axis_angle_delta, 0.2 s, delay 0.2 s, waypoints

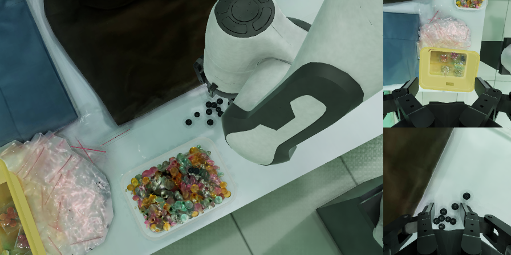R 340 -114 19, -1 0 -100, -92 -39 0, 40. L 324 308 313, -1 -1 -100, -100 -2 1, 85. Camera 138 66 854, 21 -12 -97, -48 -88 0

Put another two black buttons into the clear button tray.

right position: -0.2 -0.1 0.1; rotation: -0.31 -0.34 0.89 0.9
